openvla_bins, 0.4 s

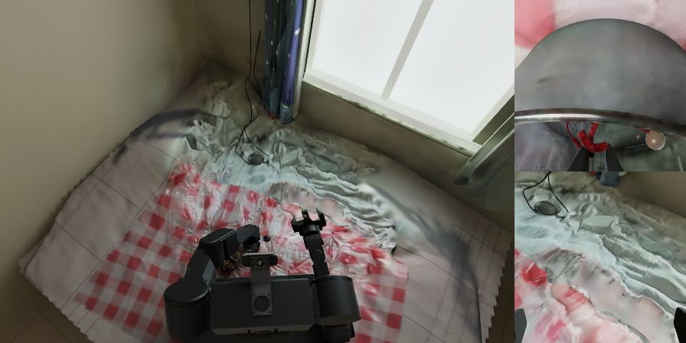R 221 192 1395, -6 -57 82, 95 -29 -13, 99. L -60 378 1603, -26 48 84, 10 87 -47, 10. Camera 1569, -1 -56 -83

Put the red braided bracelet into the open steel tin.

128 128 128 128 128 128 253 129 123 119 128 130 127 19
